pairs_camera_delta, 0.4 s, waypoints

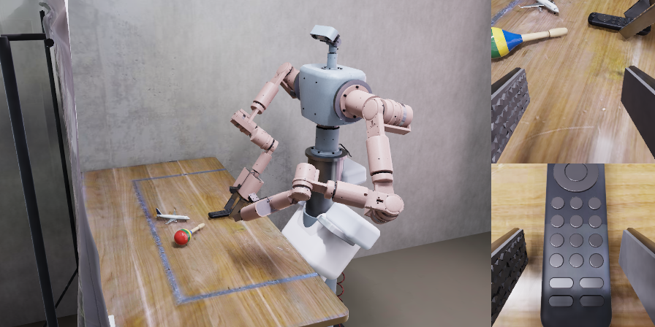R -64 199 1936, -55 83 10, -34 -33 88, 62. L -5 184 1650, -54 28 79, 77 -23 60, 62. Camera 873, 0 -94 -34

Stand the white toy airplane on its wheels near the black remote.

R: position x=+0 y=-55 z=+18 rotation rx=+0.5 ry=+0.4 rz=-1.7 grip=+1 | L: position x=-74 y=-11 z=+69 rotation rx=+1.0 ry=-10.1 rz=-11.9 grip=-5
